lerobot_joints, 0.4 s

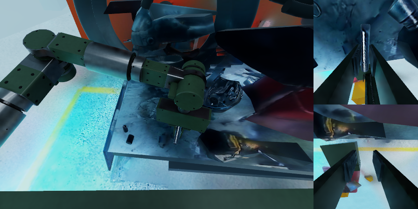R joints 73 36 -45 -130 131 84 63, 263 -410 223, 0 0 -100, -10 -99 0, 31. L joints -10 109 5 -87 -100 83 -87, 396 -84 59, 0 0 -100, -30 -96 0, 16. Torso joints 427. Base. Head 0 52. Camera 141 -2 555, 61 -1 -79, -1 -100 0
{"right_j1.pos": 73.4, "right_j2.pos": 36.1, "right_j3.pos": -45.2, "right_j4.pos": -130.0, "right_j5.pos": 130.9, "right_j6.pos": 84.0, "right_j7.pos": 63.1, "right_grip.pos": 36, "left_j1.pos": -9.7, "left_j2.pos": 109.0, "left_j3.pos": 4.7, "left_j4.pos": -86.6, "left_j5.pos": -99.7, "left_j6.pos": 82.7, "left_j7.pos": -87.3, "left_grip.pos": 18, "t1.pos": 427.1, "forward.pos": 0.0, "left.pos": 0.0, "turn_left.pos": 0.0, "pan.pos": 0.0, "tilt.pos": 52.0}

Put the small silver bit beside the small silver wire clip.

{"right_j1.pos": 73.4, "right_j2.pos": 36.1, "right_j3.pos": -45.2, "right_j4.pos": -130.0, "right_j5.pos": 130.9, "right_j6.pos": 84.0, "right_j7.pos": 63.1, "right_grip.pos": 35, "left_j1.pos": -10.0, "left_j2.pos": 107.5, "left_j3.pos": 3.3, "left_j4.pos": -87.5, "left_j5.pos": -99.8, "left_j6.pos": 84.3, "left_j7.pos": -87.1, "left_grip.pos": 0, "t1.pos": 427.1, "forward.pos": 0.0, "left.pos": 0.0, "turn_left.pos": 0.0, "pan.pos": 0.0, "tilt.pos": 51.9}
